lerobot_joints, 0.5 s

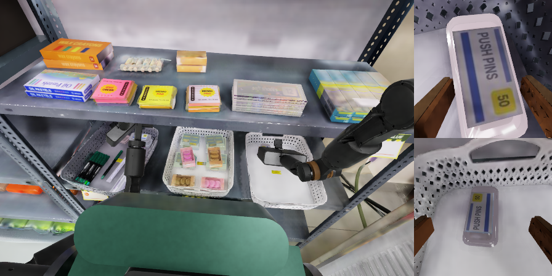R joints 39 100 87 111 -4 -34 16, 529 -260 81, 79 3 -62, 0 -100 -5, 71. L joints 24 128 -111 -68 70 100 -51, 586 389 34, 37 44 -82, 87 -47 14, 46. Camera -15 -17 697, 69 2 -72, 7 -100 4
{"right_j1.pos": 39.3, "right_j2.pos": 99.5, "right_j3.pos": 87.2, "right_j4.pos": 111.3, "right_j5.pos": -4.4, "right_j6.pos": -33.9, "right_j7.pos": 15.9, "right_grip.pos": 99, "left_j1.pos": 24.2, "left_j2.pos": 128.5, "left_j3.pos": -110.8, "left_j4.pos": -68.3, "left_j5.pos": 69.5, "left_j6.pos": 99.9, "left_j7.pos": -51.5, "left_grip.pos": 64}

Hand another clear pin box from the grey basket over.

{"right_j1.pos": 39.3, "right_j2.pos": 99.5, "right_j3.pos": 87.2, "right_j4.pos": 111.3, "right_j5.pos": -4.4, "right_j6.pos": -33.9, "right_j7.pos": 15.9, "right_grip.pos": 100, "left_j1.pos": 26.8, "left_j2.pos": 129.9, "left_j3.pos": -105.7, "left_j4.pos": -75.5, "left_j5.pos": 70.6, "left_j6.pos": 96.4, "left_j7.pos": -44.1, "left_grip.pos": 41}
